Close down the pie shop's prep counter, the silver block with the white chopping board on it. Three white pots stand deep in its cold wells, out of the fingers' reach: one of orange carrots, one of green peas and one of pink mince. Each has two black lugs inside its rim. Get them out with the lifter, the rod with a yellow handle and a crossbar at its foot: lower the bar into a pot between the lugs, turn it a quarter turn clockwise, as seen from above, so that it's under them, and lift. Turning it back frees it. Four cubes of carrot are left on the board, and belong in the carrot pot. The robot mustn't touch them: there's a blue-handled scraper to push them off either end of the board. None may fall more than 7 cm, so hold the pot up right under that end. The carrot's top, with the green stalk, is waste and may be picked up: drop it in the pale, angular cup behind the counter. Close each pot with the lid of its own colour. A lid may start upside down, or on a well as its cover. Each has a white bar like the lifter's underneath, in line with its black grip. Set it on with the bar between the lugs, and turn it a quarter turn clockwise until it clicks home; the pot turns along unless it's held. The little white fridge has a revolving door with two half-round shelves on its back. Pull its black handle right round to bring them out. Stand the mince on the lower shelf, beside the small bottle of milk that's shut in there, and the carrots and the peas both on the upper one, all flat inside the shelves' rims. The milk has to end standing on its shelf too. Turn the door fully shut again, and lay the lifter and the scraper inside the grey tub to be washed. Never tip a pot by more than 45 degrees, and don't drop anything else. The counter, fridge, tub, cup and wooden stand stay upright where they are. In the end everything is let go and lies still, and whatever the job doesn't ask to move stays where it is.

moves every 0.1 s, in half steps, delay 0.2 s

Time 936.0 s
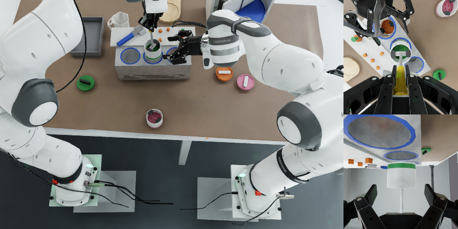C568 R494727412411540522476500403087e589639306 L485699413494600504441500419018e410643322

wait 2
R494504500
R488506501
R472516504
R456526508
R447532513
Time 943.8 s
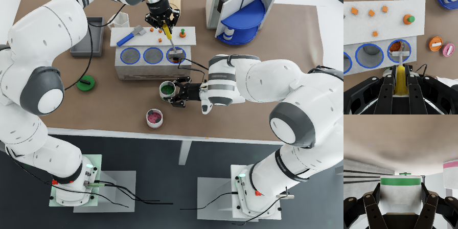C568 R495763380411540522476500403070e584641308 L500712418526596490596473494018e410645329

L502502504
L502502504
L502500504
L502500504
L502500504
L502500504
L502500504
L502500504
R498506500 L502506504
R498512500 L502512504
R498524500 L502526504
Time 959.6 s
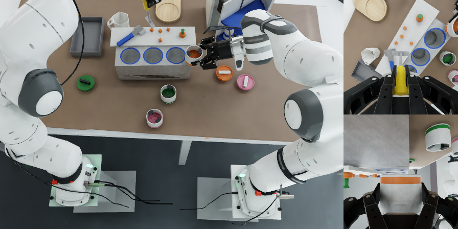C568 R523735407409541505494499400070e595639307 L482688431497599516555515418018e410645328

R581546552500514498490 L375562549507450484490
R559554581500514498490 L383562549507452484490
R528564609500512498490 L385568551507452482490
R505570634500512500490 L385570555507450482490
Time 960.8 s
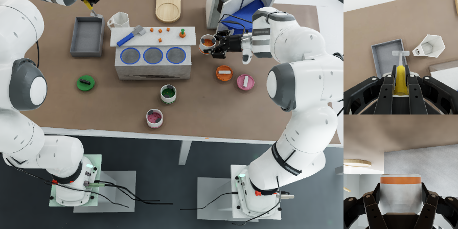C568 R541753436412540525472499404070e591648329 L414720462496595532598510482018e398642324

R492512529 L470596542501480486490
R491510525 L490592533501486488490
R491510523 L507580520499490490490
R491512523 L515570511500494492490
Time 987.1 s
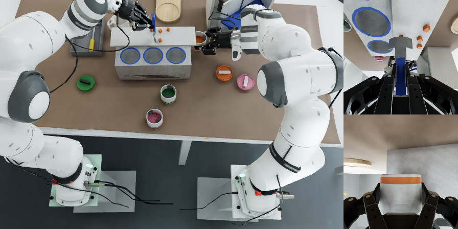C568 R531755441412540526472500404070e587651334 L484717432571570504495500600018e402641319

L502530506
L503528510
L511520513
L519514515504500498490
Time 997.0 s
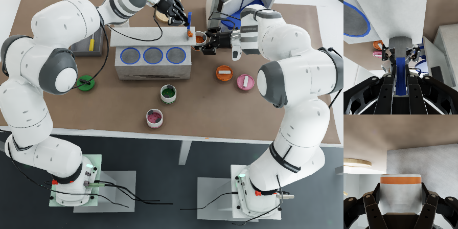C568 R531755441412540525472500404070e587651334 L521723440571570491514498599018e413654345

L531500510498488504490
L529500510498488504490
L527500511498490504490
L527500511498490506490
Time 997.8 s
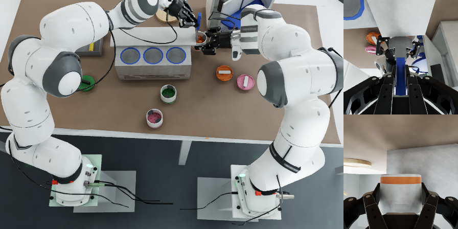C568 R531755441412540525472500404070e587651334 L530723439572570497505499600018e417655345

L505488516
L503478516
L485462513
L464452508
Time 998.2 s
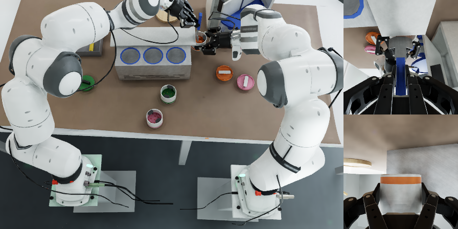C568 R531755441412540525472500404070e587651334 L531723439571570498504499600018e417655345

L444454503
L430458500
L430466494
L435476490
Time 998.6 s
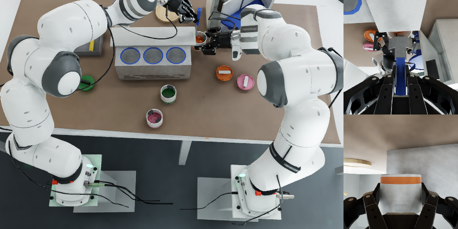C568 R531755441412540525472500404070e587651334 L529718441572570499503499600018e416654344

L445484483
L459490480
L463492480
L465492482
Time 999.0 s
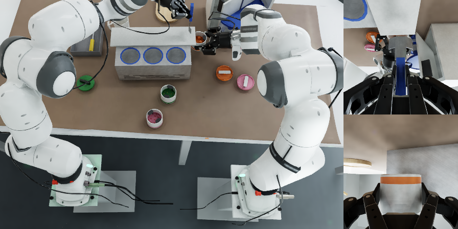C568 R531755441412540525472500404070e587651334 L522714442571570499502499600018e413652342

L463490484
L463488484
L463488484
L467488482
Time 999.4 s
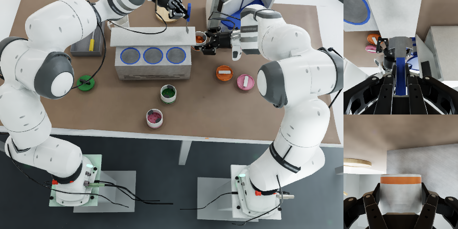C568 R531755441412540525472500404070e587651334 L519714442571571499502499600018e412651341

L473490481
L479490481
L481490481
L483492483
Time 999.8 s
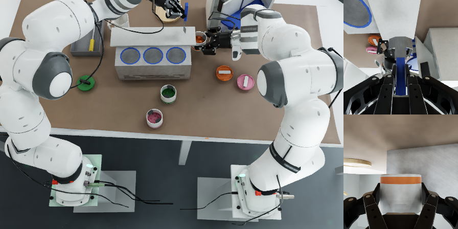C568 R531755441412540525472500404070e587651334 L516714442570571499502499600018e411651340

L483492487
L489494491
L496496494
hold
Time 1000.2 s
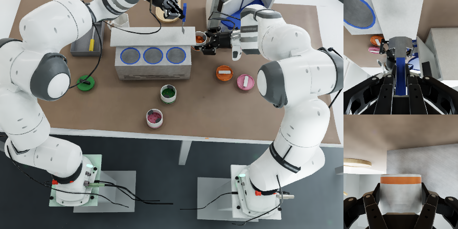C568 R531755441412540525472500404070e587651334 L514713441571571498503500600018e410650339

L504502500
L504502502
L504502502
L504500504
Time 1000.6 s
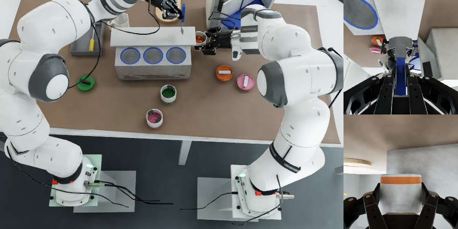C568 R531755441412540525472500404070e587651334 L514712440571571498503500600018e410649338

L504500504
L502502504
L502502506
L502502506
L502502504
L502502504
L504502504
R506500500 L486500507506504504490
R514502501 L470498510512508505490
R530502492 L425494516527518515490
R543502484 L383492521539526524490
R543498450500494500490 L341496519548534533490
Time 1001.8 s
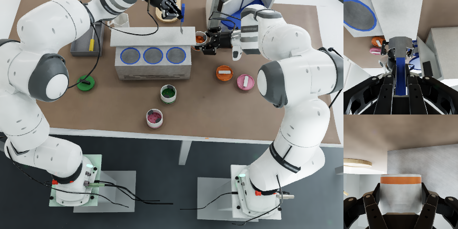C568 R532755442412541526472500404070e587651334 L512713441570571498506496600018e409649338

R539492414500490502490 L312498512552540539490
R523486371500486502490 L302510507552544543490
R509482341502484504490 L302522503553546545490
R496484324504482504490 L312532501547544545490
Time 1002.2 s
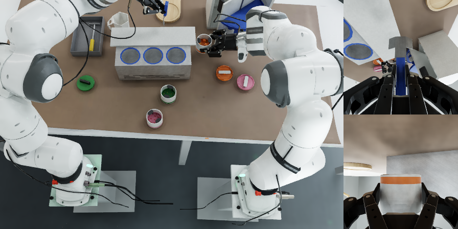C568 R538756437412542523474499403070e589650332 L492713448562578506525474593018e406647334

R488488316506480504490 L324540498543544546490
R480494317506480502490 L328544502541544546490
R472498319504480502490 L328548508541546546490
R466506320504480502490 L326552510539548548490
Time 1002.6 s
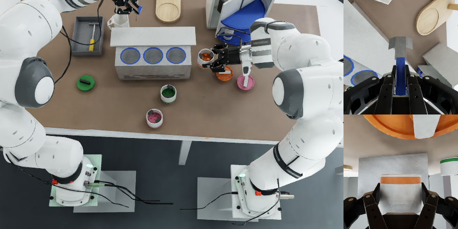C568 R538756415411542515482498402070e593644321 L465717451547587513552460575018e401644328

R462512320506480502490 L324556510537548548490
R460520330506482500490 L326560508533548550490
R459522342506484500490 L328562508531550550490
R461526370506488500490 L334566507527548551490
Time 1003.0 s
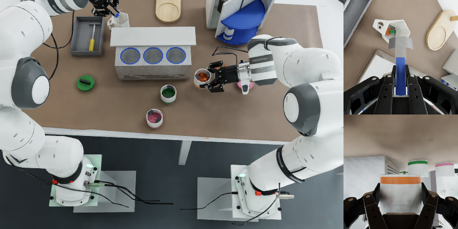C568 R533758392409542507492497400070e596640310 L444725454535592520574460554018e399643326

R464528394508490502490 L340570507525548551490
R472532429508496504490 L352572506521544547490
R480538457506500504490 L362576508519542545490
R489536481506502504490 L382580511514538541490
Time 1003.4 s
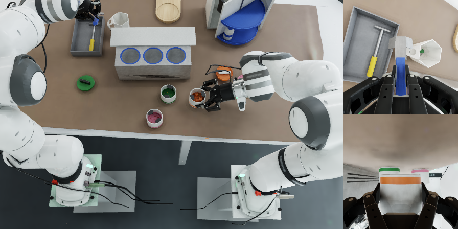C568 R527764369410543497502498400070e597638303 L416738458517595528594476525018e397643326

R492538494 L399582514512534537490
R492534502 L429582512508524528490
R492530504 L452578509505518520490
R490522507 L472572506503512514490
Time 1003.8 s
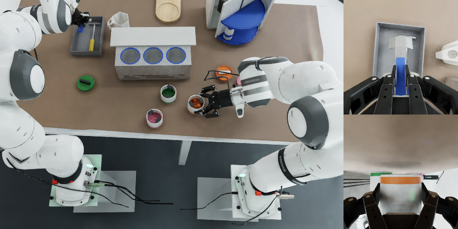C568 R526767365409542497503499400070e596638303 L399749459506594533599491508018e395644329

R488514509 L484564503503508510490
R488508509504502504517 L490556499502506508490
R489506511504502504517 L490550495502504508490
R489506511504502504517 L489546489502504508490
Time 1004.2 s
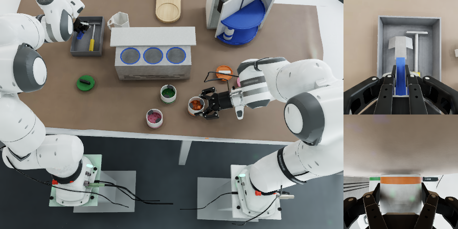C568 R527770364410543497503499400070e595639306 L394761460503594533600497502018e394646335

R490508509502502504514 L491548484502504506490
R494508504 L491546482500502506490
R498508502 L493546482498502506490
R506500502 L493536486498502506514
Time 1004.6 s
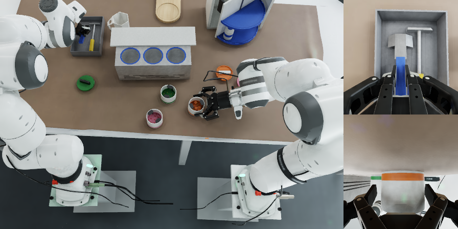C568 R525770365409542499502500400087e594639307 L394767459502594535600497501018e394647338

R512494501 L491526490498502506510
R528480500 L492518492498502506510
R544468498 L494512494498502506500
R564452496 L494492498
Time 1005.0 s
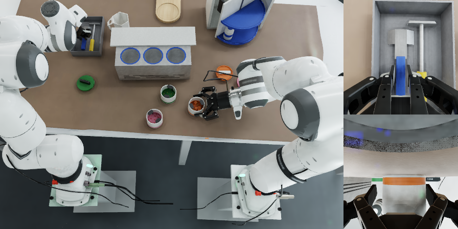C568 R526771366409541499501500400087e594640309 L394772458502594535600498501027e393648339

R580434496500498498500 L494476500
R591422511499500486460 L496450500
R595418523501502474460 L498428500
R595430551501502448460 L500422496
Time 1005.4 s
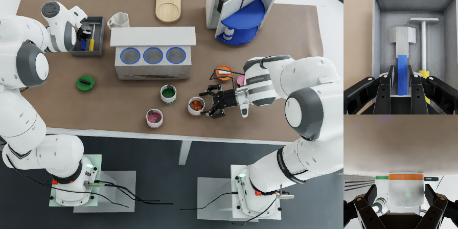C568 R532770367409542498502501400087e596639308 L393773457501594534600499500028e393648340

R596444575504504426475 L500424494
R591454593505504414491 L499446490
R586462601507504409500 L499468490
R588470605507504407500 L500484492
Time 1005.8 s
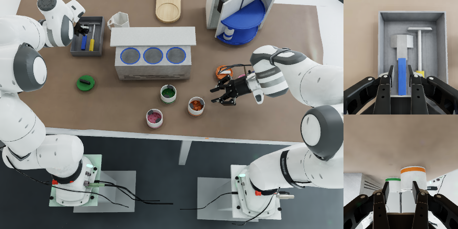C568 R548762376423564496504499400046e602637294 L393763458501594535600499500028e394646335

R592478607507504407500 L500492492
R590482607507506413500 L500492492
R586488607508506419500 L500490494
R571502594506506436500 L502490496
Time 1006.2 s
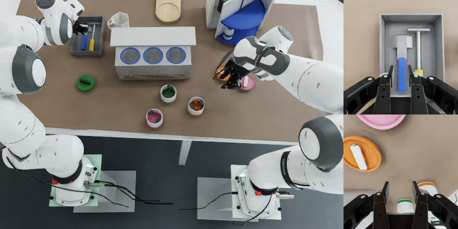C568 R560758390461592496506498400046e599637291 L393761458501594535600499499028e394645333

R559512581505506448500 L502492498
R543516556504506466500 L502494498
R532512536505506478500
R523502523505506488500
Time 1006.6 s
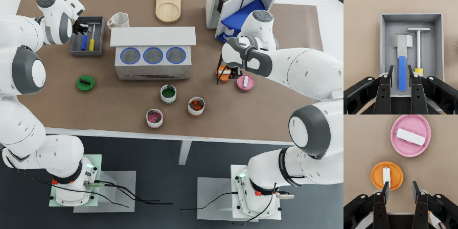C568 R569759401492600498505498400046e596638298 L393760457500594534600500500028e394645333

R521490517507506490500
R519484515508506492500
R517482515508506492500
R517484513508506492500
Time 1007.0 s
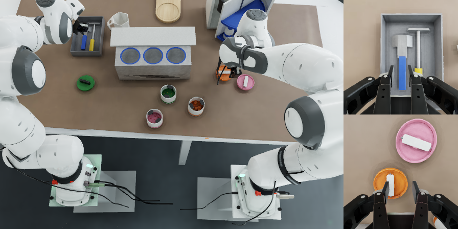C568 R570762403496600496505496400046e594639303 L393760457500594534600500500028e394645332

R517484513508506492500
R513486509508504494500
R508488506506502498500
R504490500
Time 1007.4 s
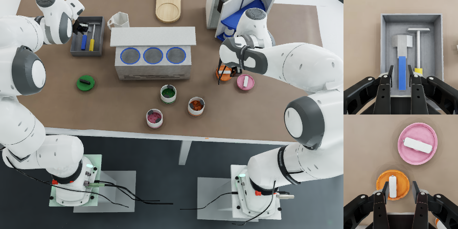C568 R571761405499600498504498400046e594639303 L393760457500594534600500500028e394645332

R504492498
R502494496
R502496494
R502500492
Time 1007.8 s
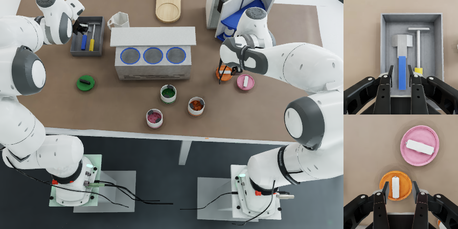C568 R572760406500600499503499400046e594638303 L393760457500594534600500500028e394645332

R502502492
R500502494
R500502496
hold
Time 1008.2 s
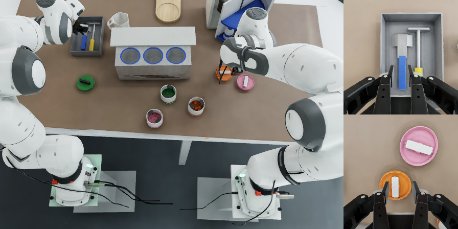C568 R572760405500600500503500400046e595638302 L393760457500594534600500500028e394645332

hold
hold
hold
R492502504 L512492495500496492520
R486504509 L525482487499490482520
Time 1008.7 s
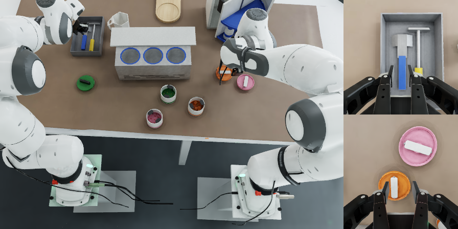C568 R572760405500600500503500400046e595638302 L393760457500594534600500500028e394645332

R473508516 L560456467498478460520
R459514524500498500500 L591432447495468442507
R457516526 L616410425488462429500
R462518528498498500500 L629398411486458421500
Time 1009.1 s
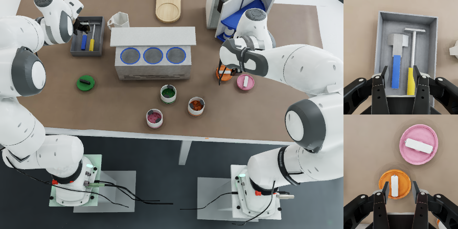C568 R571760405500600501503501400046e594638302 L398758456508594534599489509048e394644330

R473522528 L635396406479458415500
R483526525 L637402404473458413500
R489536523 L641410406465456414500
R491542521 L643414410457456412500
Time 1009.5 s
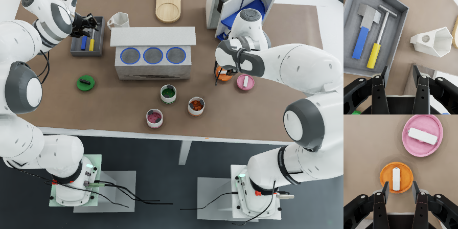C568 R567760406499600502505502400046e594638303 L417745445538587530582453533048e396641318

R491548519 L643418412451460415500
R493550516 L639420414447464415500
R493546514 L641418414441470415500
R493538512 L643418414435472413500
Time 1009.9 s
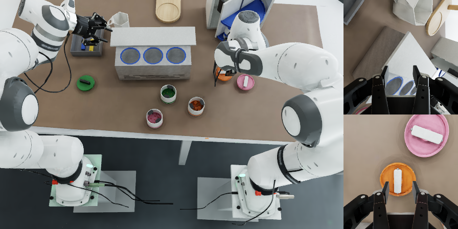C568 R566764407499600502505502400046e593639306 L439734431568570523545436562048e396639308

R495528512 L644420416429478416500
R495522510 L640424418427484420500
R495518510 L628434425430490428500
R495516510 L616440433434494434500
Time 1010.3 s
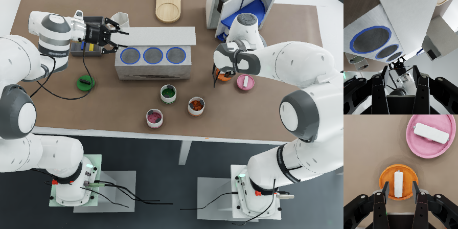C568 R566767407499600501505501400046e593640309 L461724417590542512511453587048e396639304

R495516510 L599452448443498443500
R495516510 L586462461449500449500
R495514510498500498460 L563474480462500462500
R497510510498500498460 L548480495472498471500
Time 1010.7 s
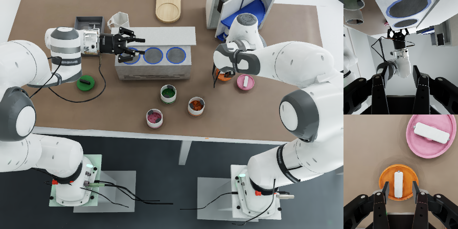C568 R566768407499600501505501400046e593640309 L479716404599515503500485599048e396639304

R499504510498500500460 L529484508485496481500
R500500508498500500470 L517484515493496484500
R502498504498500500481 L511484517499496488500
R502498498498500500481 L509482520499494490500
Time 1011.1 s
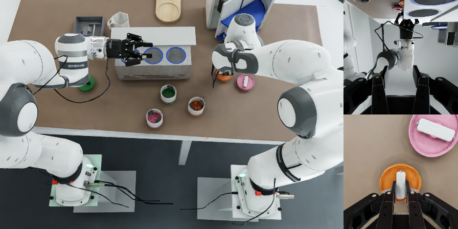C568 R565770409500600501505501400019e592640311 L485715400600505499501500600048e397639308

R502498494498498500481 L507482522501494490500
R500498494 L507482522501494490500
R500490494 L507488516502496492500
R500480494 L507494512
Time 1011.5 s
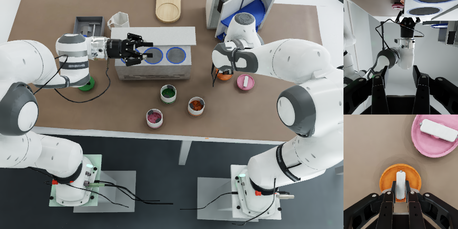C568 R565770409500600501504501400019e592641312 L485714401600503500500501600048e397639308

R490452495500500508490 L505498510
R478424495501500516490 L504500506
R449396491500500536490 L502500504
R427376484501500552490
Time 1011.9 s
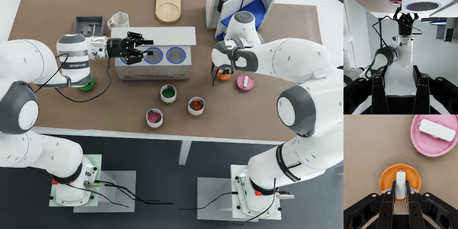C568 R565768409499600499504499400019e592640311 L486713402600500501499501600048e397639309

R403362479502498570490
R388360476502500580490
R377364477503500588490
R373370479503500590490
